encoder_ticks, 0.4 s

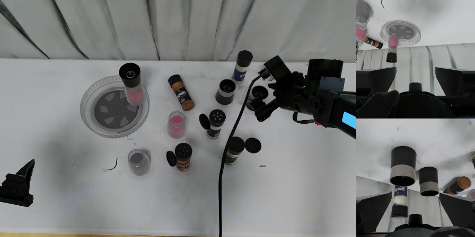R joints -4 128 80 -6 -28 -32, 528 -204 98, 54 44 -72, -61 79 2, 80. L joints 28 53 31 -19 29 23, 283 307 244, 81 -12 -58, 15 99 0, 68. Camera 149 1 719, 44 2 -90, 3 -100 -1
2004,3509,2963,1978,1728,1686,80,2371,2654,2397,1835,2380,2310,68

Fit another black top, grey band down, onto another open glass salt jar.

1981,3522,2958,1991,1718,1661,80,2371,2654,2397,1835,2380,2310,70
